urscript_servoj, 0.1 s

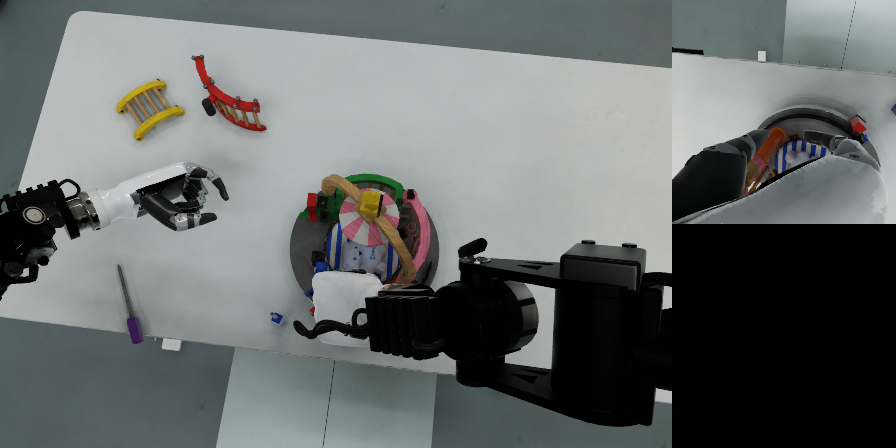R joints 123 -20 -20 112 -91 24 13, 249 -27 126, -7 -32 -94, -3 95 -32, 30, tips -26 134 201, -32 180 214, -39 127 163, -60 130 156, -82 134 150. L joints -37 44 -25 -57 43 -36 -26, 402 197 89, -23 -97 5, 92 -24 -32, 30, tips 28 114 189, 30 180 200, 37 127 148, 58 132 142, 80 136 135. Camera 184 -1 773, 29 4 -96, 9 -100 -1
servoj([2.1531, -0.3426, -0.3511, 1.9485, -1.5875, 0.4263, 0.2244]) # right
rq_move(171) # right
set_thumb([-0.026, 0.134, 0.201]) # right
set_index([-0.032, 0.180, 0.214]) # right
set_middle([-0.039, 0.127, 0.163]) # right
set_ring([-0.060, 0.130, 0.156]) # right
set_little([-0.082, 0.134, 0.150]) # right
servoj([-0.6517, 0.7667, -0.4289, -0.9955, 0.7547, -0.6297, -0.4586]) # left
rq_move(171) # left
set_thumb([0.028, 0.114, 0.189]) # left
set_index([0.030, 0.180, 0.200]) # left
set_middle([0.037, 0.127, 0.148]) # left
set_ring([0.058, 0.132, 0.142]) # left
set_little([0.080, 0.136, 0.135]) # left

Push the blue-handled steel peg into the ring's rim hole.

servoj([1.9458, -0.2637, -0.2028, 1.8956, -1.7297, 0.4815, 0.1778]) # right
rq_move(157) # right
rq_move(157) # left
set_index([0.030, 0.179, 0.200]) # left
